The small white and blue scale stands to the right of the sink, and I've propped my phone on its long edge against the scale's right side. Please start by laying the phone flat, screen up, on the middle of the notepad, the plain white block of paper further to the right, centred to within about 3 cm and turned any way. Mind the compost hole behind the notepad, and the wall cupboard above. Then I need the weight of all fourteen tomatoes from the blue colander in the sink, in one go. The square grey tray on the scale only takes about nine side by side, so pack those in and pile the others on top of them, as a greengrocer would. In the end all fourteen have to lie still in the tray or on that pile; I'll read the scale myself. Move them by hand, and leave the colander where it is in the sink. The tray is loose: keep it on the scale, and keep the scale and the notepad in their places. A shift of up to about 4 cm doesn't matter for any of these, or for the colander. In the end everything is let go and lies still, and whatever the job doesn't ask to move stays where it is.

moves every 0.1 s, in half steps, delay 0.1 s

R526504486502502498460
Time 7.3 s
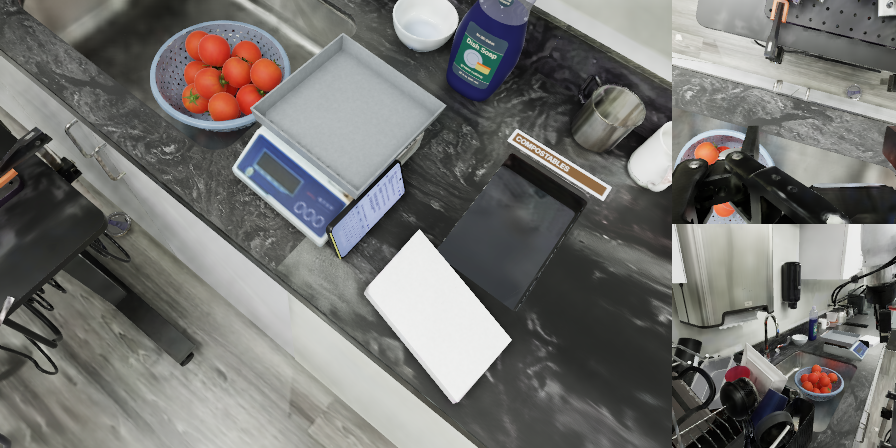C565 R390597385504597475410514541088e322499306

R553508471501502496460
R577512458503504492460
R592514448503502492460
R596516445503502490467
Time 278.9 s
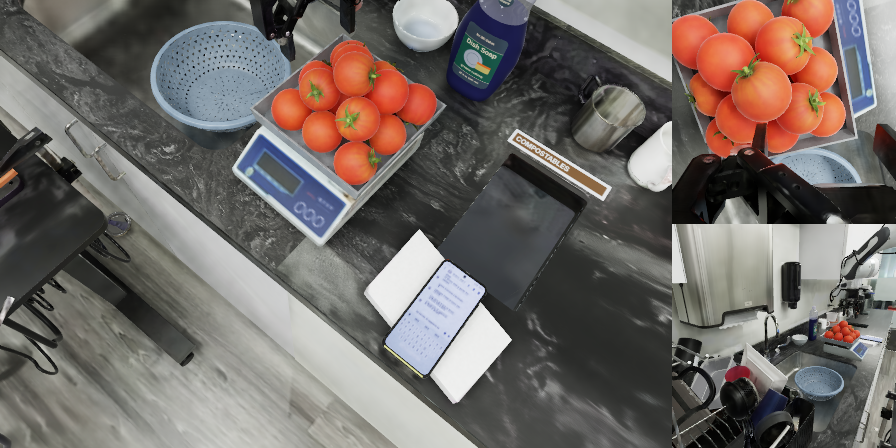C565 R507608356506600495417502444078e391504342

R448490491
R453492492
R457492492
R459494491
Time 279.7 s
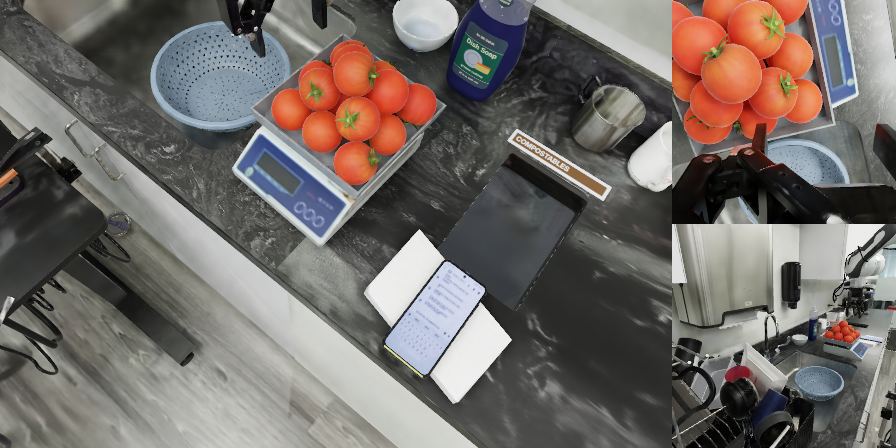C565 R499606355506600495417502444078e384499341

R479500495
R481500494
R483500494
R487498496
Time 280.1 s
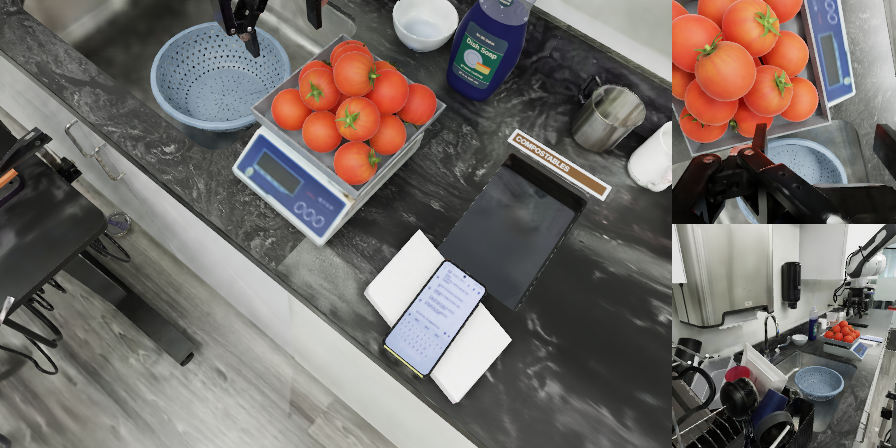C565 R498606355506600495417502444078e383499341

R494498497
hold
hold
R504500499
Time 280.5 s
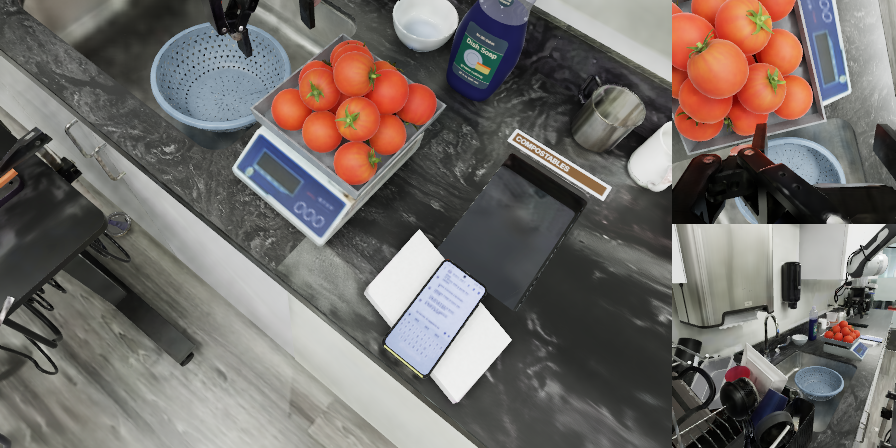C565 R496606354506600495417502444078e381498341

R504502499
R504502501
R504502501
R504502501
R504502501
R504502499
R504502499
R504502499
R504502501
R504502501
R504502501
R504502501
R504500501
R504500501
R504498501
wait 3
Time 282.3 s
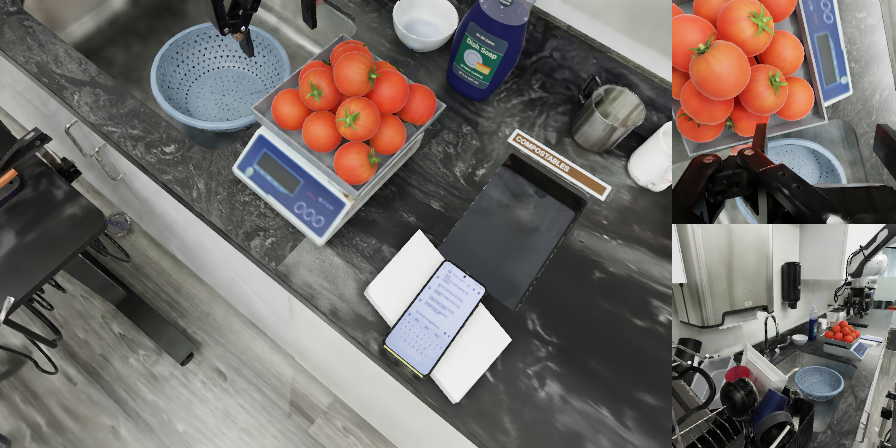C565 R496606354507600495417503444078e381498341

hold
hold
hold
hold
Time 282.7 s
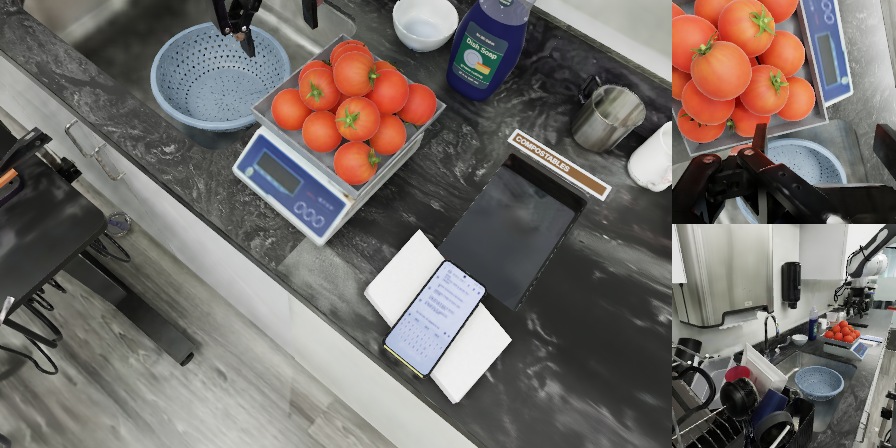C565 R497606354507600495417503444078e381498341

hold
hold
hold
hold
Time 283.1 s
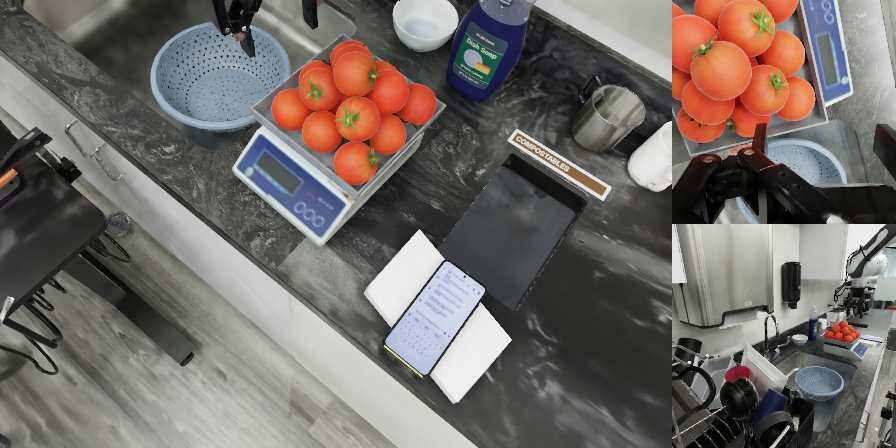C565 R497606354507600495417503444078e381498341

hold
hold
hold
hold
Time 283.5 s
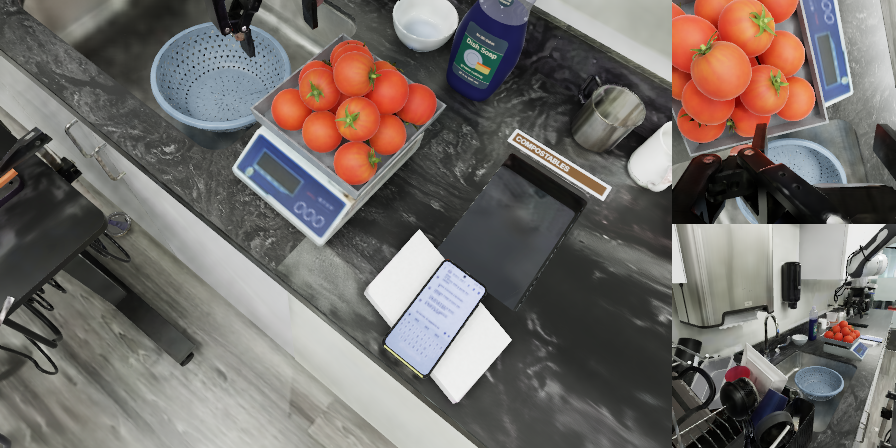C565 R497606354507600495417503444078e381498341

done
